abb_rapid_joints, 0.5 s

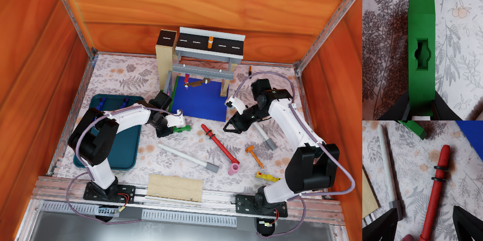R joints 13 91 73 -66 -34 -39, 277 -153 151, -3 57 -82, 78 -50 -38, 57. L joints -30 100 58 -31 16 42, 288 86 30, 10 -38 -92, -96 -27 1, 18. Camera -135 19 940, 47 2 -88, 8 -100 2
T_ROB_R: MoveAbsJ [12.9,90.6,72.9,-65.9,-34.5,-38.5], vmax, fine, tool0;
T_ROB_R: g_MoveTo 56.7;
T_ROB_L: MoveAbsJ [-30.2,100.1,57.6,-30.5,15.6,41.9], vmax, fine, tool0;
T_ROB_L: g_MoveTo 17.8;

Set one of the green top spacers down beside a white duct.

T_ROB_R: MoveAbsJ [12.9,90.6,72.9,-65.9,-34.4,-38.5], vmax, fine, tool0;
T_ROB_R: g_MoveTo 57.0;
T_ROB_L: MoveAbsJ [-30.0,101.3,54.9,-26.2,15.7,42.8], vmax, fine, tool0;
T_ROB_L: g_MoveTo 0.0;
